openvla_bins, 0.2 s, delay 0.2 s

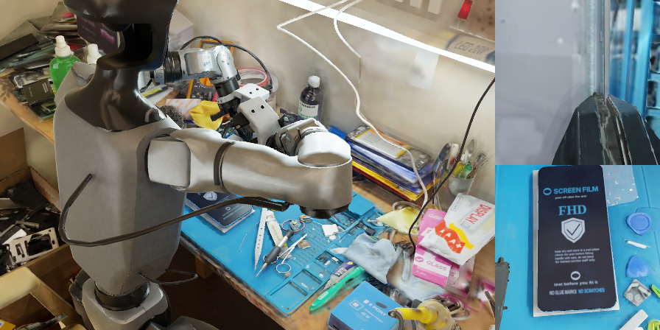R -3 -10 982, -51 15 85, 76 -39 52, 79. L 1 -59 1216, 37 89 28, -65 46 -61, 1. Camera 752, 0 -78 -63

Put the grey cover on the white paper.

128 128 128 128 128 128 255 127 130 129 128 128 128 0
